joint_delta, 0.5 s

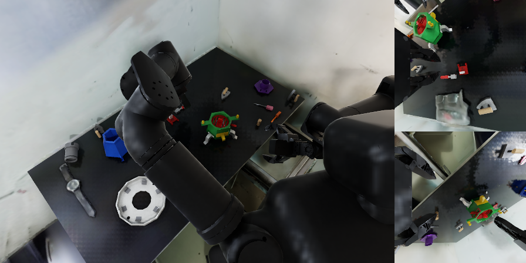R joints 97 -138 -85 -142 -95 64 -59, 348 -30 27, 61 33 -72, 79 -23 57, 94. L joints 55 147 40 -76 -110 -30 54, 563 244 86, 6 -28 -96, 95 30 -3, 29. Camera -29 326 767, 54 -12 -83, -21 -98 1

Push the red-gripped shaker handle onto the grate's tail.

L574556517615535467470501
